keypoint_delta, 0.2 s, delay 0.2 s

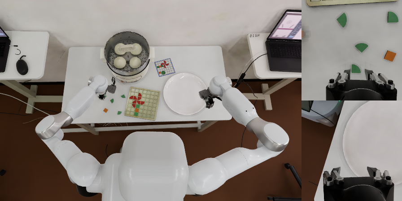R 355 1269 390, 0 100 -1, -34 1 94, 70. L -317 1365 459, -15 99 3, -22 0 -98, 38. Camera 1396, 1 95 30, 100 -1 0

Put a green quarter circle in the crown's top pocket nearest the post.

R500497501501501497499500506 L498499501501500504499500496
